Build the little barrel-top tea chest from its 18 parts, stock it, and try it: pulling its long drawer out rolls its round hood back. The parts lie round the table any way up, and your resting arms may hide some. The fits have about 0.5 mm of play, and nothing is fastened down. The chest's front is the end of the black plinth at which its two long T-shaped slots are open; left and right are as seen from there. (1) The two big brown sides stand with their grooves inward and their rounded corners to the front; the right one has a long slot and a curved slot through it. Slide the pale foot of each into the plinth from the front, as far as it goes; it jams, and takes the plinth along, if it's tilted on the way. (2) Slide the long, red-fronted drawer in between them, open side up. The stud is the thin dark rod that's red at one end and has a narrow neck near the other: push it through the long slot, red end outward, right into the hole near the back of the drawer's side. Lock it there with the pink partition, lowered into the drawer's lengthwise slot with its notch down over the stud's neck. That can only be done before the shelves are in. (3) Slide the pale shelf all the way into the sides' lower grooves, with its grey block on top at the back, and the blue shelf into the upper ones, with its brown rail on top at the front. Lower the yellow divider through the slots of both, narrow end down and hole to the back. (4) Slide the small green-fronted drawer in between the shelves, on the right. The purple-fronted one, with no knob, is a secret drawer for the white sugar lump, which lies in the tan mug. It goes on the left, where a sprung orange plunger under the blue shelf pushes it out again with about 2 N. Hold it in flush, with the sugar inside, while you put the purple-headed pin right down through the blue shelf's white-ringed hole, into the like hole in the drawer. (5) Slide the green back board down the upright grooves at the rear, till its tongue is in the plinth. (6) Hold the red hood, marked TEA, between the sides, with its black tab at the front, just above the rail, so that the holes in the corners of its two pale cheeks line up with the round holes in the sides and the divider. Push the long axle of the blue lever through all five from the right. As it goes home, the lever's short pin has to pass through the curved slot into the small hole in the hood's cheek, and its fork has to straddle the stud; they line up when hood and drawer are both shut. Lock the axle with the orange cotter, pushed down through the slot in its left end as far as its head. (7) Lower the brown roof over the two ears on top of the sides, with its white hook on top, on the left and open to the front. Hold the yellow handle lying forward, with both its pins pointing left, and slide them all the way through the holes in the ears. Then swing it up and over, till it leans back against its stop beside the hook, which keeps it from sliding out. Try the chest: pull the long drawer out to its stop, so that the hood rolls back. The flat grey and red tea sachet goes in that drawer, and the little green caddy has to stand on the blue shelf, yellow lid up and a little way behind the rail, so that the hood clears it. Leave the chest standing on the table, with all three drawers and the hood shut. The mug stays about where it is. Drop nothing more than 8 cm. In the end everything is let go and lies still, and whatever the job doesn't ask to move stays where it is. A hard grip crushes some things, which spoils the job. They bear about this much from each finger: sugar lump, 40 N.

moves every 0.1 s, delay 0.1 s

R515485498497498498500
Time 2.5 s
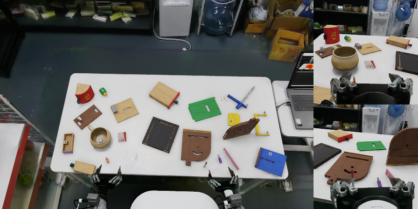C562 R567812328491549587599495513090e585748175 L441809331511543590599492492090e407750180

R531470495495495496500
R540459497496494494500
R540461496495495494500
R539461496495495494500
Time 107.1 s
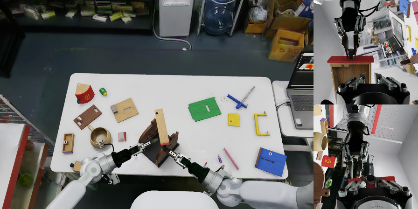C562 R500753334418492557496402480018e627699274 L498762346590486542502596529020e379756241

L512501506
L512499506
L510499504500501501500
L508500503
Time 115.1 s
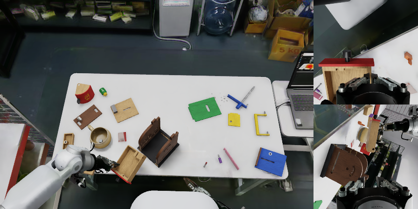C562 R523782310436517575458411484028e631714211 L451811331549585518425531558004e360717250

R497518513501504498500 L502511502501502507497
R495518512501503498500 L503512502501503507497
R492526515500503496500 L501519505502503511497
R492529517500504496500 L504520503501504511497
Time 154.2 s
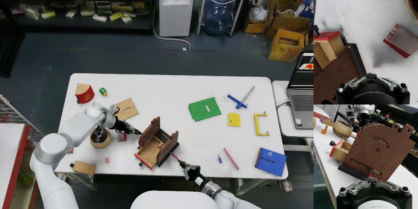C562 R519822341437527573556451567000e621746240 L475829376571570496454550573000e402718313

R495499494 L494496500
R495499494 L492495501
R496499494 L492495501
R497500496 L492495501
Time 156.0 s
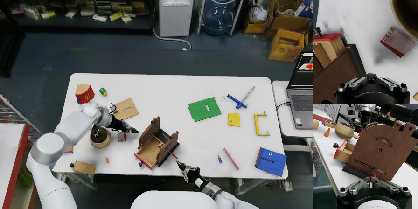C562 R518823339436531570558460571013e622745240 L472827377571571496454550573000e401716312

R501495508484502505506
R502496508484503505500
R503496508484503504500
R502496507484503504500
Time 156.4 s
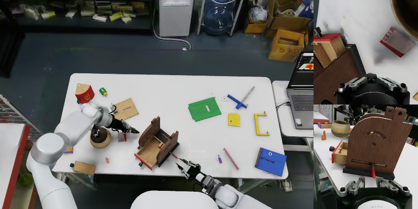C562 R519824340436544563563484576025e624741242 L472827377571571496454550573000e401716312

R502495508485503505500
R501495507492501503500
R501496506
R501498504
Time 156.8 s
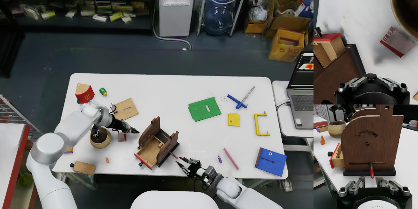C562 R519823341435551556565500576025e625740243 L472827377571571496454550573000e401716312

R501499503
R501498503
R501498503
R501499502
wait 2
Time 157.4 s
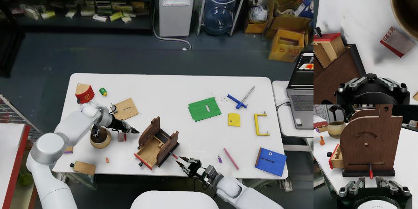C562 R519823342435551557566500576025e625740244 L472827377571571496454550573000e401716312

hold
R497502504
R494504506
R494503504
R495504503
R495505503
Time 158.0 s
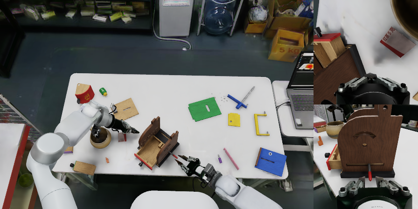C562 R518824344435551557566500575025e624742245 L472827377571571496454550573000e401716312

R494504502
R494504501
R494505502
R495504502
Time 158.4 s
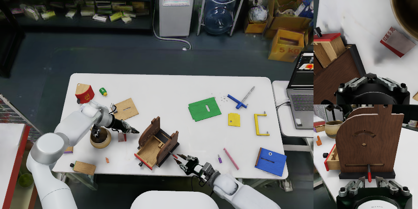C562 R516825346435551557566500575025e622744246 L472827377571571496454550573000e401716312

R497503500
R498502498
R498502498500500500474
R498501498500500500474
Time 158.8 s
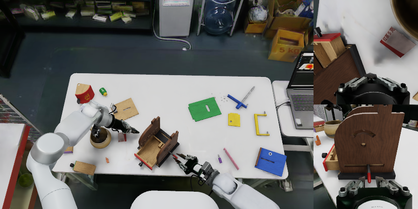C562 R516826346435551557566500575020e622745246 L472827377571571496454550573000e401716312

R498501498500500501485
R499501499500500500493
R500501499500500500493
R500500499500500500493
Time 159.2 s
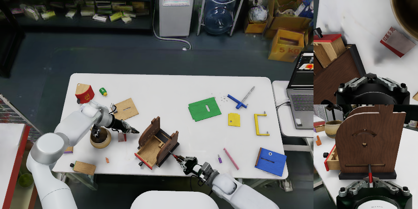C562 R515826346435550557566500575008e621745246 L472827377571571496454550573000e401716312

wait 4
R500499500
R500498500
R498498501
R496499503
R495499505
R495498506
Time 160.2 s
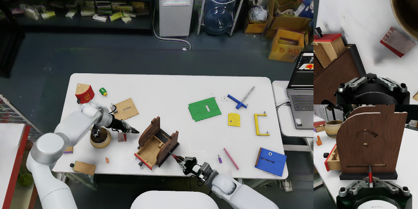C562 R515826346435550557566500575008e621745246 L472827377571571496454550573000e401716312

R496499506
R495499506
R495499507
R495499506
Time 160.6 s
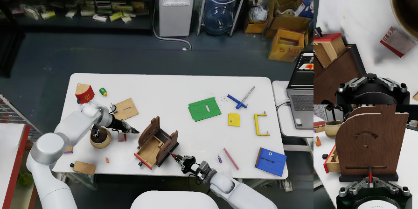C562 R513826348435551557566500575008e620747248 L472827377571571496454550573000e401716312

R495499506
R494499506
R496499505
R498499503
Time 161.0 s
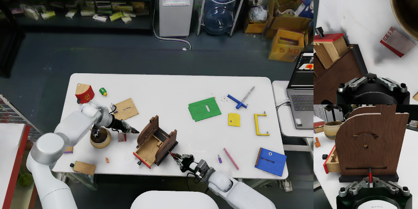C562 R511826349435551557566500575008e619748248 L472827377571571496454550573000e401716312

R499499503
R499499503
R499499502
R499499502
R499499502
R499499502
R499499502
R499499502
R500499502
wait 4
R500498501 L506505500
R500498501 L511509500
R500498501 L515512499
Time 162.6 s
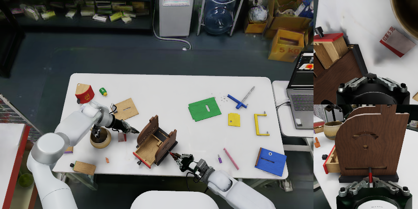C562 R511826349435551557566500575008e619748249 L473828377570571496454550573000e402717313

R500498501 L515511500
R500498501 L510507501
R500498500 L508506501
L507506502
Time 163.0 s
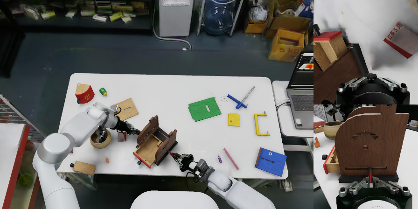C562 R511826349435551557566500575008e619748249 L477831376570571496454550573000e405719314

L508506501
L508506501499500500500
L505504501
L504501499
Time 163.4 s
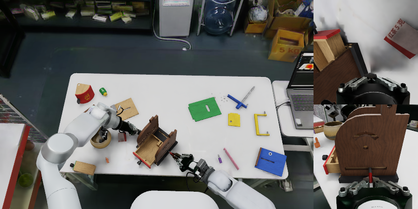C562 R511826349435551557566500575008e619748249 L480834377570571495454550573000e407721314

L504500498
L505500497
L506499498
L503499500
